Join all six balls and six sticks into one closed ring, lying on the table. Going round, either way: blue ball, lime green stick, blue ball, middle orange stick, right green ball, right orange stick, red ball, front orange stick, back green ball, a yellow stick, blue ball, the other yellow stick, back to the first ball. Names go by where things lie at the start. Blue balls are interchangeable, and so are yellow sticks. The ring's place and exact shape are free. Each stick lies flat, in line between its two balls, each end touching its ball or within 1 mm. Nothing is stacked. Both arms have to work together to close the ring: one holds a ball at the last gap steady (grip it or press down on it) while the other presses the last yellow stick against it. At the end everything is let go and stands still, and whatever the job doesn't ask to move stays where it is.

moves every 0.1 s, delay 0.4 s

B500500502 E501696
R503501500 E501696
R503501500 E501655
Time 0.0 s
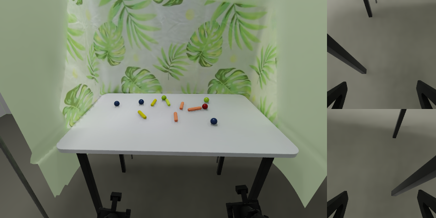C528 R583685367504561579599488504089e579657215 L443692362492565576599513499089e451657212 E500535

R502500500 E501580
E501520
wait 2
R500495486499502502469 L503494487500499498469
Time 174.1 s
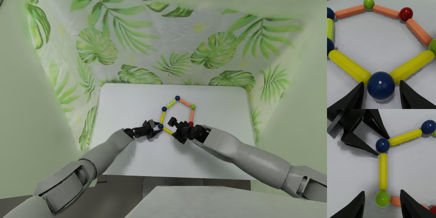C568 R515721307453583530555501584045e619636228 L495743320583543535538500408046e423639233 E500566

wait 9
L494496498
L487493495
L482480493
L480470491
L487469502498499505500
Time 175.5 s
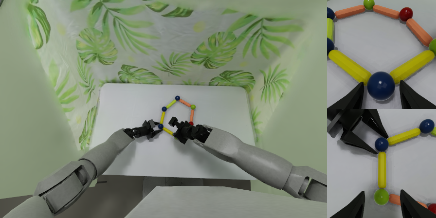C568 R515721307454583530555501583045e620635227 L495742320584543535538500407046e420638232 E500566

L493475514496499510500
L500476522496500511500
L506471526498501510500
L503481518499500506500
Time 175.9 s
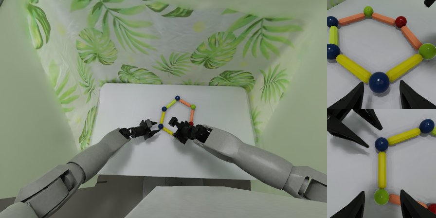C568 R515721307454583530555501583045e620635227 L490735318583544533537500407046e413635230 E500566

L500492507
L497501499
L498503496
L498502498
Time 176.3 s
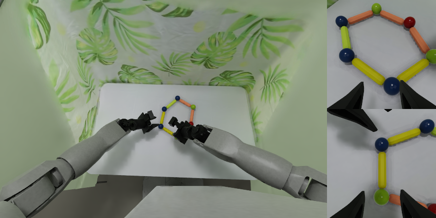C568 R515721307454583530555501583045e620635227 L491724326576557531538500407046e406630232 E500566

hold
hold
hold
hold
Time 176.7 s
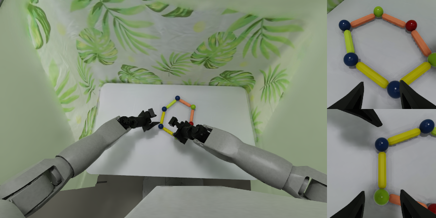C568 R515721307454583530555501583045e620635227 L491725325576557531538500407046e405629233 E500566

hold
hold
hold
hold
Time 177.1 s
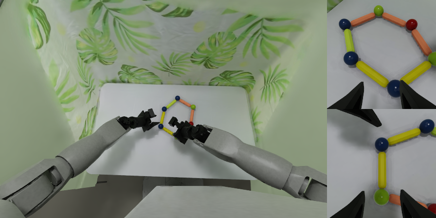C568 R515721307454583530555501583045e620635227 L490725326576558531538500408046e405629232 E500566

hold
hold
hold
hold
